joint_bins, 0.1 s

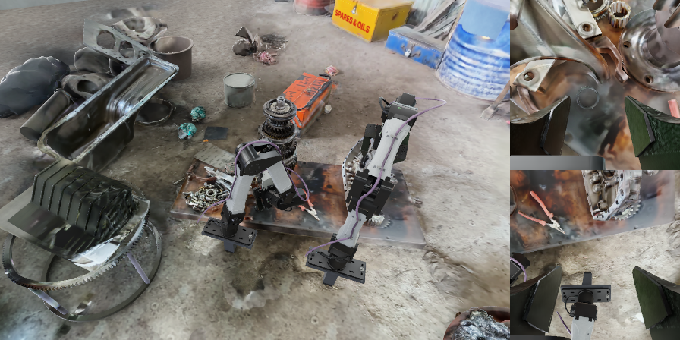R joints -12 86 110 -86 -5 -9, 280 -260 413, 47 -2 -88, -3 -100 0, 87. L joints -50 104 36 -34 -59 -106, 227 138 89, 58 63 -51, 74 -67 3, 68. Camera -552 -68 1095, 67 21 -72, 31 -95 1

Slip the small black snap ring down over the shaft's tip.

128 128 128 128 128 128 255 129 131 128 131 128 129 199
